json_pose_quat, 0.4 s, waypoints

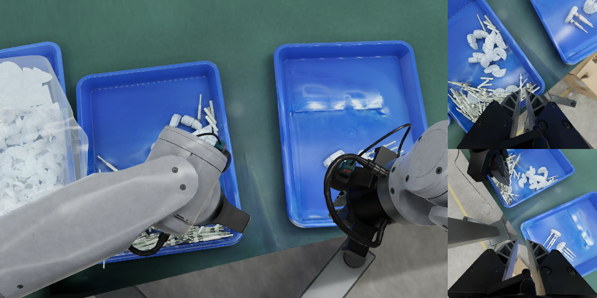R 293 -146 148, 14 31 -94, 91 -42 0, 13. L 314 31 82, 14 -10 -99, -51 -86 1, 7. Camera 105 15 887, 36 -2 -93, -5 -100 0
{"right": {"position": [0.293, -0.146, 0.148], "rotation": [0.095, -0.831, -0.528, -0.147], "gripper": 0.013}, "left": {"position": [0.314, 0.031, 0.082], "rotation": [0.029, 0.960, -0.265, 0.079], "gripper": 0.007}}

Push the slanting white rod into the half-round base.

{"right": {"position": [0.293, -0.146, 0.147], "rotation": [0.094, -0.831, -0.528, -0.148], "gripper": 0.012}, "left": {"position": [0.319, 0.033, 0.069], "rotation": [0.022, 0.960, -0.268, 0.081]}}
